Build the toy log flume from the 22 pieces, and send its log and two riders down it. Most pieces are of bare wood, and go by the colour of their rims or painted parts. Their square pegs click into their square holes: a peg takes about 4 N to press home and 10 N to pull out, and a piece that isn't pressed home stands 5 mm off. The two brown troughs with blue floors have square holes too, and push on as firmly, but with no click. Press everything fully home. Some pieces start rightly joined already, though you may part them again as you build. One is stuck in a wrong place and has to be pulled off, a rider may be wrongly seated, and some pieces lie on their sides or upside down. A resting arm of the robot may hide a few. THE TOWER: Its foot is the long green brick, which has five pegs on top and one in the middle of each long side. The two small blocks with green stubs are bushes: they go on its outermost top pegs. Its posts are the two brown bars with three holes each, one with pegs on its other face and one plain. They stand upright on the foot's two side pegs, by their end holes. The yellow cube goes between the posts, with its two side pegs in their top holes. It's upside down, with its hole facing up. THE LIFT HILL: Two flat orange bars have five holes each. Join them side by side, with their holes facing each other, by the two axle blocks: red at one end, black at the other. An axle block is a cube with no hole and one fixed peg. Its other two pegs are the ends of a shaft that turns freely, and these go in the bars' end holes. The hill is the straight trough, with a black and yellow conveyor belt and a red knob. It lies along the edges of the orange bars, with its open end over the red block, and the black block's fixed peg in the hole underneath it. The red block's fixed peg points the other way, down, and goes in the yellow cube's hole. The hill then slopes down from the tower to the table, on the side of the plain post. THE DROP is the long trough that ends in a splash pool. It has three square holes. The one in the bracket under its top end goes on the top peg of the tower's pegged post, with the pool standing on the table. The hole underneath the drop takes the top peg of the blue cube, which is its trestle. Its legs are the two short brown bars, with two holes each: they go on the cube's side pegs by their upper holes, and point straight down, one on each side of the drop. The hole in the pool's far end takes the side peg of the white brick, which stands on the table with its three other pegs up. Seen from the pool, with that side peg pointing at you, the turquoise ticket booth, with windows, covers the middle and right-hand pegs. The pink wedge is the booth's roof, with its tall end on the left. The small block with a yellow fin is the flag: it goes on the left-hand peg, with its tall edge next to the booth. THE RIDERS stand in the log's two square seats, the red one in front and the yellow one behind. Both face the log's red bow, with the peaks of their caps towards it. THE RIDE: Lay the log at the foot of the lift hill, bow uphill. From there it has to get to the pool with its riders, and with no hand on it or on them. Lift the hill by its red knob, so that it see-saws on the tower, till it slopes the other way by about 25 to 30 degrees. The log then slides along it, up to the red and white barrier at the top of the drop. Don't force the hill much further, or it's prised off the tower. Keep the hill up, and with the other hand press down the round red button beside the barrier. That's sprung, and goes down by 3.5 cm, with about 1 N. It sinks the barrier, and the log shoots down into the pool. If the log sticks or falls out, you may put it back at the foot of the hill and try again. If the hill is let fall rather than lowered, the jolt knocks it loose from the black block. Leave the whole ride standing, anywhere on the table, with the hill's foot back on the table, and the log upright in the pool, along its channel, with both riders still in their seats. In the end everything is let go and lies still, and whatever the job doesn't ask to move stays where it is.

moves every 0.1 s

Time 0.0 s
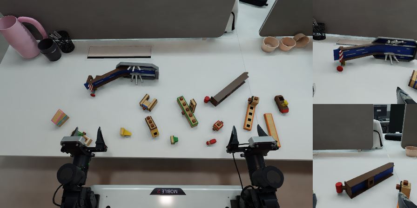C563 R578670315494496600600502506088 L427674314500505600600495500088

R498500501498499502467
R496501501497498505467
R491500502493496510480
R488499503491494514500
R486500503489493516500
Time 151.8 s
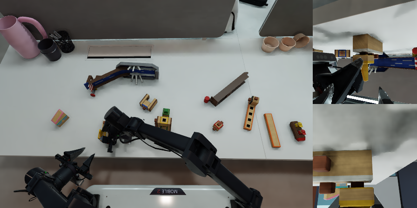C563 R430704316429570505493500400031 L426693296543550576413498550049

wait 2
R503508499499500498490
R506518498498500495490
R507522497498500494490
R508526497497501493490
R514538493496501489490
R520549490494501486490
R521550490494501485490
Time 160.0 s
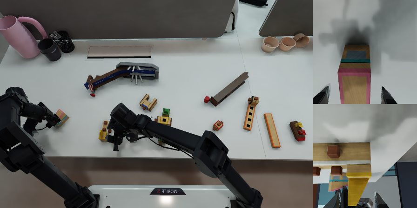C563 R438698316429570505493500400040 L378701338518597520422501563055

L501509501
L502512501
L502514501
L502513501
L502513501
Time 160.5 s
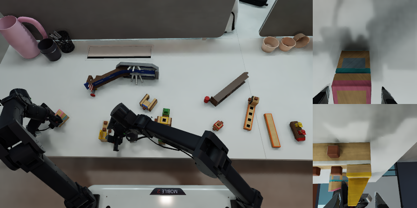C563 R438698316429570505493500400040 L379705339517596520422501563055

L502512501
L502509501
L502509501
L502509500
L502510500
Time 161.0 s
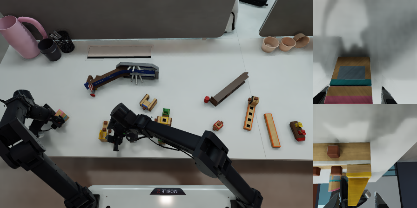C563 R438698316429570505493500400040 L379709340517596520422501563055

L502509500
L502508500
L501506500
L501504500
L501503499500499500460
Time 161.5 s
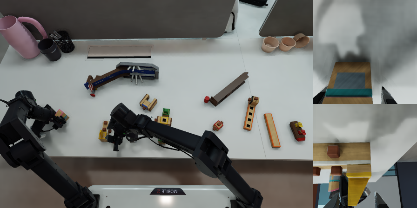C563 R438698316429570505493500400040 L380711340517596520422501563049

L501502499500499500460
L501501499500499499460
L500500499500500500470
L500500499500500500470
L500500499500500500470
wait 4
R502497503 L500495500
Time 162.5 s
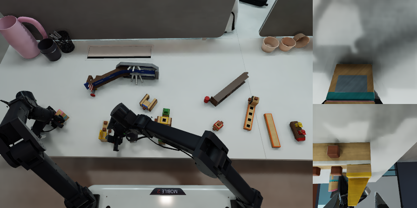C563 R438698316429570505493500400040 L380711340517596520422501562031

R505494506501501500500 L499490501
R511488513502502499500 L503480502500504501490
R516482517504502499500 L506473503500508502490
R520475521505503499500 L514477502500514502490
R522472523506503500500 L520485502499519502490
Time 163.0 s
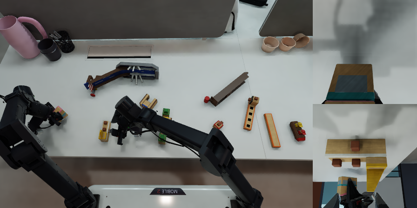C563 R444692323430571509490504401040 L383703340518597517429501570031

R524475522505504499500 L522492501498522503490
R525477521505503499500 L521493502499523503490
R526480519505503498500 L519494501500523503490
R527482519505503498500 L519494501500523503490
R529484518506504497500 L519495501500523503490
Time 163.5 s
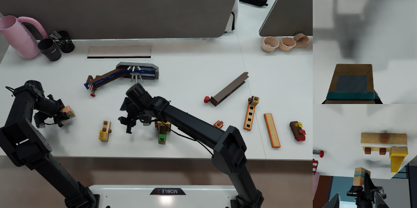C563 R455683333432571518485511402040 L392702340519598509457500590031

R530485519506504497500 L519496501499523503490
R527488517505503498500 L518496500499523503490
R524491514504503498500 L519496500500523502490
R518495509503502498500 L518496499500523502490
R514495506503502498500 L518496499500523502490
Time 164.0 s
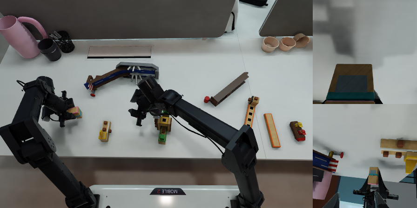C563 R465679339435572525482517403040 L400701340518598502490500600031

R513496506503501499500 L518496498499523502490
R513497506503502499500 L518496498499523502490
R512496507503502499500 L517495497499524502490
R511495507503502499500 L517495497500524501490
R512495507503501499500 L516495497500523501490
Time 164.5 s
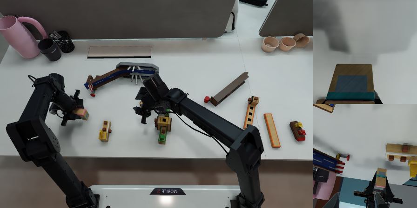C563 R470678342437572528480519404040 L408699338516599494525501597031

R512496506503501499500 L516495497499523501490
R512497506503502499500 L517495496499523501490
R512497506503502499500 L517495496499523501490
R512496507503502499500 L516496495499523500490
R512495507503502499500 L515496495499523500490
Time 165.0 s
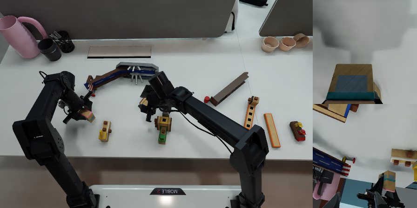C563 R475678345438573530479522405040 L415698337513598488557503582031

R512496506503501499500 L515495495499523500490
R512496505503501499500 L515494495499523500490
R509497504 L515494494499523500490
R506496503 L514494494499523500490
R503497502 L513495494499523500490
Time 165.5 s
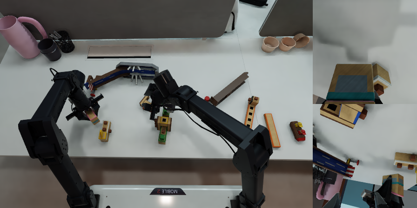C563 R479678346440573532478524405040 L422697334508598482581504558031

R502497501 L513495494498522499490
R501497500 L512495494498520499490
R501496501 L511495495499519499490
R501496501 L510496494499519500490
R500497501 L510496494498519500490
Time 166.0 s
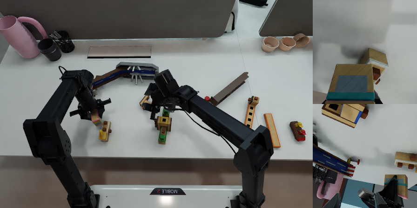C563 R479677346439572533478524405040 L427695332504598479595503531031

L510497493498519499490
L510498493498519499490
L510499494498519499490
L511499493497520499490
L509502493497517499490
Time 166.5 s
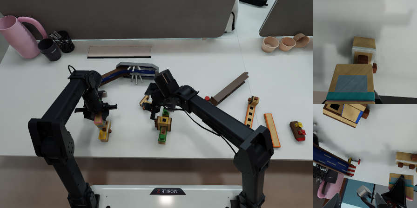C563 R479677347440572533478525406040 L432695330499597476600502503031

L506505494498513499490
L503506496498508500490
L502506500500505500490
L501507501
L500508500
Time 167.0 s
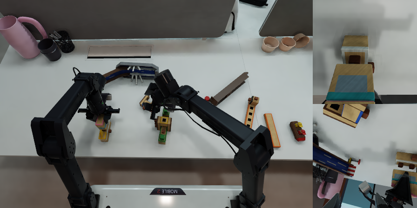C563 R479677347440572533478525406040 L433697329498597474600501494031

L500506500
L500505501
L500503501
L500502500
hold
